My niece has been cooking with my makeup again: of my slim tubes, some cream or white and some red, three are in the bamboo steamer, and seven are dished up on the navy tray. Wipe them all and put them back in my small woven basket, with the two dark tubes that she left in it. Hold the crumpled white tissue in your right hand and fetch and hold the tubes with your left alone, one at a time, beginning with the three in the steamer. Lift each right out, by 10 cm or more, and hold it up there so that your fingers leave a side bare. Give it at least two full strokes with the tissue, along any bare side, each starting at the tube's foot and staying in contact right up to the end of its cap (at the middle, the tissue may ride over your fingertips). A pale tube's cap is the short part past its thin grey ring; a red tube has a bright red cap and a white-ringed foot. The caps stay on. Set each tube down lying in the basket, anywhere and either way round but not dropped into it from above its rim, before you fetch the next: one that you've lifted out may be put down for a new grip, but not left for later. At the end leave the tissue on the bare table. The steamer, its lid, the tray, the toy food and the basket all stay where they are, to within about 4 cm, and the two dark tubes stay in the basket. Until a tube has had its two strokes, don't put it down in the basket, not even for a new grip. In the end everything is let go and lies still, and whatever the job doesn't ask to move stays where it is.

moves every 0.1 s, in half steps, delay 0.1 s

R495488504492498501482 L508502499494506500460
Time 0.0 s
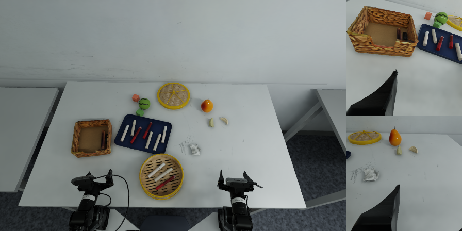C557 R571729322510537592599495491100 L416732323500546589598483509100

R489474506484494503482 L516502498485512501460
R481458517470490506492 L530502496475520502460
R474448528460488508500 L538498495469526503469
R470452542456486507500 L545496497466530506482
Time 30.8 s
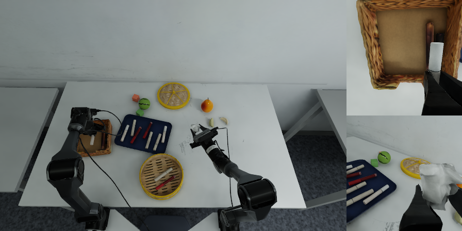C557 R529718374459525588588485545044 L395731370486599507599514508014

L415534528503494520490
L420542524503494520490
L429552521505496520490
L438562516504494518490
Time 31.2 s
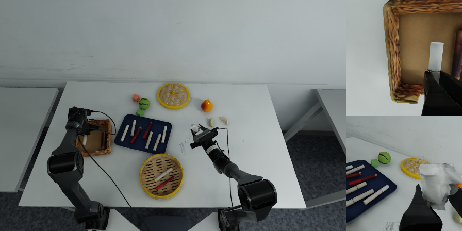C557 R529718374459524588588485545044 L383738373477597507597523511014

L451568511502496512490
L463562509503498508490
L470552506
L479532505
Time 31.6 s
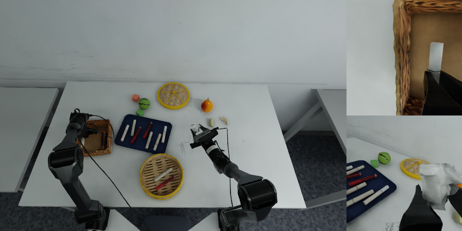C557 R529718374459524588588485545044 L377749374473596506596526513014

L481526507
L483524506
L485526505
L484524503
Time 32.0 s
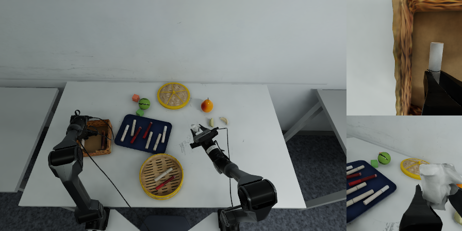C557 R529718374459524588588485545044 L376753374473596506596526513014

L486520503
L486518503
L487518505
L487518505
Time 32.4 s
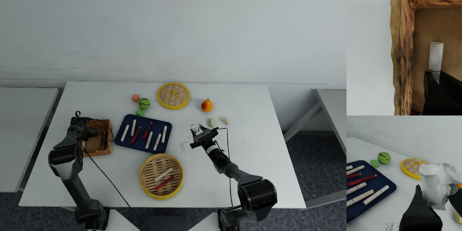C557 R529718374459524588588485545044 L375756373473596506596526513014

L487512505
L489508504
L491504503
L491502503
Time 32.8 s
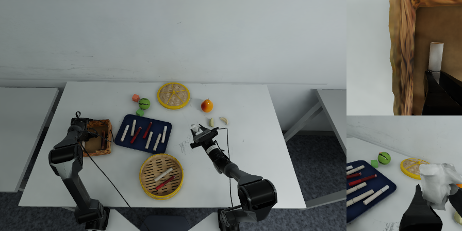C557 R529718374459524588588485545044 L375757373473596507596526513014

L491502503
L491502505
L492502503
L496500501
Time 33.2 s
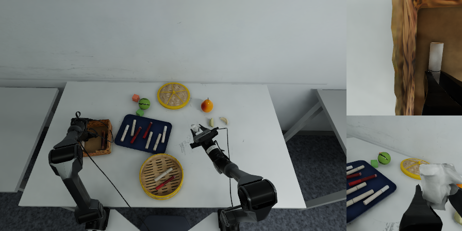C557 R529718374459524588588485545044 L374758374472596507595527513014

hold
hold
hold
L500500500500500500514
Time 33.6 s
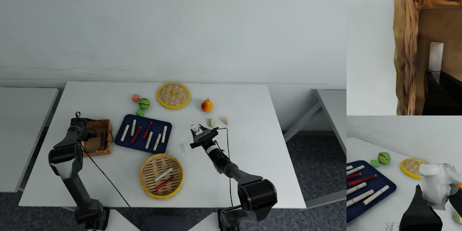C557 R529718374459524588588485545044 L374758374471596507595528513014

L500500500500500500510
L500500500500500500506
hold
hold
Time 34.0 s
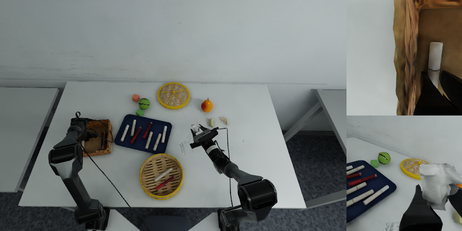C557 R529718374459524588588485545044 L373757374471596507595528513023

hold
L508476497
L515452495
L528414490499504498500
L540384488499510496500
L560388485498520494500
L577404479499524492500
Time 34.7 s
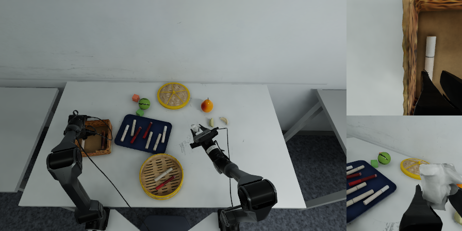C557 R529718374459524588588485545044 L377743372471596508596528510023

L586440474497526492500
L589466470497524491500
L590488466495524491500
L589496464495522491500
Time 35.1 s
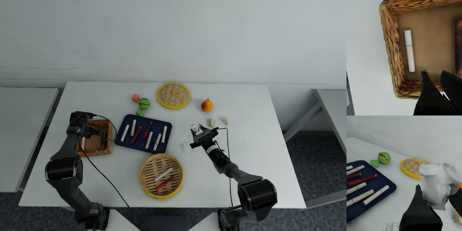C557 R529718374459524588588485545044 L390735368476596511597525497023

L589496464497522492500
L589496464497522492500
L588496467499522492500
L589496468499522492500
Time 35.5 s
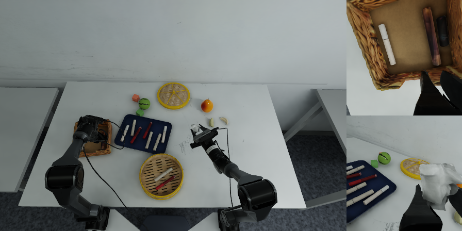C557 R529718374459524588588485545044 L403735362479597511596522484023

L589496468499522492500
L589496468499522492500
L588496467499520490500
L588498467499520490500
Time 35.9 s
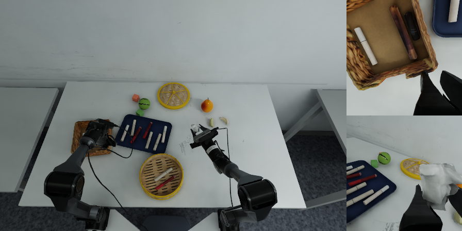C557 R529718374459524588588485545044 L416735357484598512594519472023

L588498467499520490500
L587498465499520492500
L587496465499520492500
L585496463497518492500
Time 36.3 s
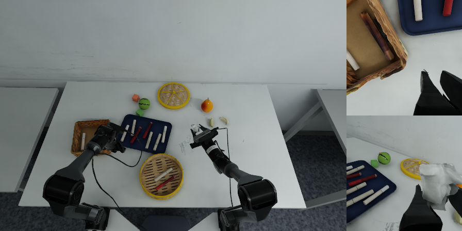C557 R529718374459524588588485545044 L429735352488598514591516461023

L585496463497518491500
L584498462497518491500
L585498459495520491500
L585498457495520493500
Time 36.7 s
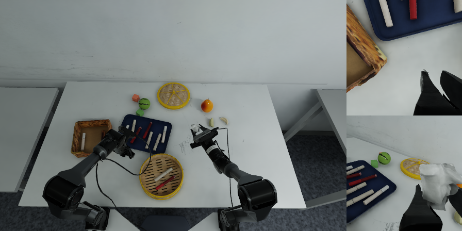C557 R529718374459524588588485545044 L442735347493599514586513451023

L585498457495520493500
L583496460495520493500
L583496460495520491500
L584496462495520491500
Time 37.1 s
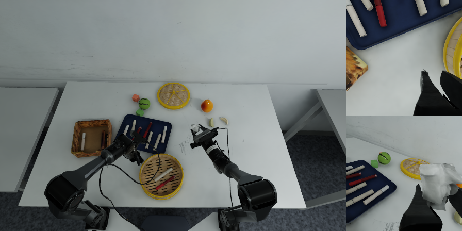C557 R529718374459524588588485545044 L455735342498599514580510440023

L587498463495520493500
L587498463495518493500
L587498463495518493500
L586498461495520493500
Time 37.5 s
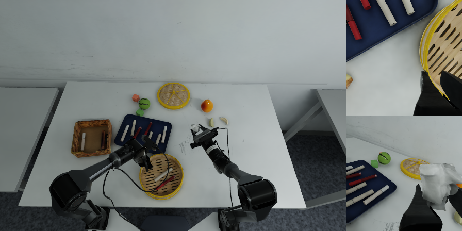C557 R529718374459524588588485545044 L468735336502599513573507432023

L586502461495520493500
L586504461495520493500
L561504474495512493500
L552514479497512492500
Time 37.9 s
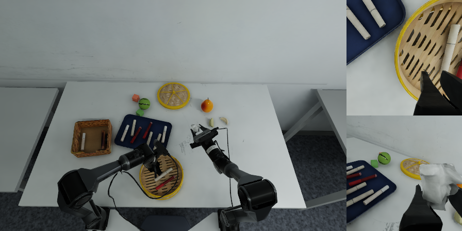C557 R529718374459524588588485545044 L480737331505599510565505424023

L546524481497512492500
L548528481497514492500
L534520483496510495500
L524522485497508497500
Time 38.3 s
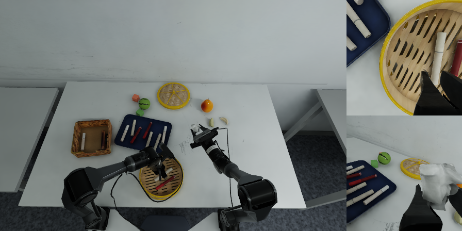C557 R529718374459524588588485545044 L485740330508599510562503421023

L517522488497506499500
L514524486497506499500
L512524487497506499500
L512522487497506499500
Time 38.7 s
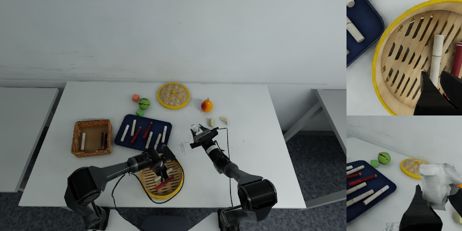C557 R529718374459524588588485545044 L487744329509599510561503421023

L513520489497504499500
L513520489
L511518488
L509514488
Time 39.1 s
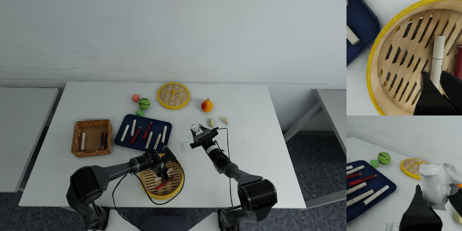C557 R529718374459524588588485545044 L488747329509599510560502420023

L509508488
L507504489
L507502489
L507502491
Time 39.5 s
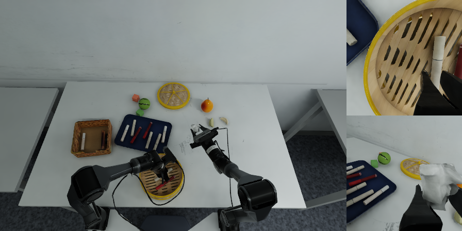C557 R529718374459524588588485545044 L488747329509599509559502420023

L507502491
L506502492
L504500494
hold
hold
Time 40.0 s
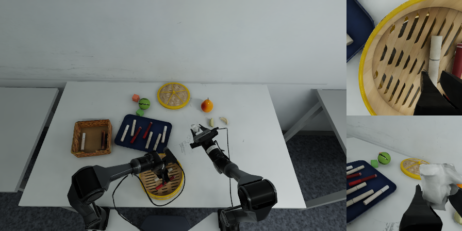C557 R529718374459524588588485545044 L489748328509599508559501420023

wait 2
L504504501499502498507
L508508499499502498507
L508508499
L511510500
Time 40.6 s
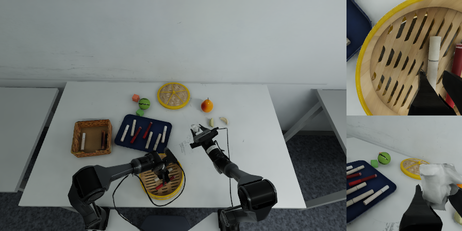C557 R529718374459524588588485545044 L489749327510599508559501419030

L511510500
L511508500
L510508503
L510510505
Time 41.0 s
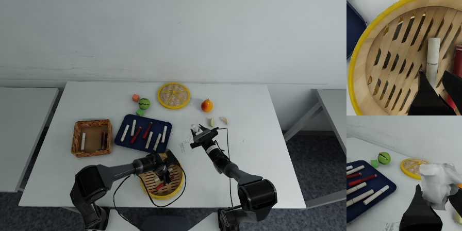C557 R529718374459524588588485545044 L490751327509599507558501418030

L508508506
L506510506
L506512504
L504510505
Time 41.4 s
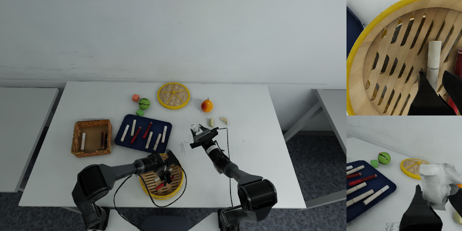C557 R529718374459524588588485545044 L491753327510599508558501418030

L501506502
hold
hold
hold
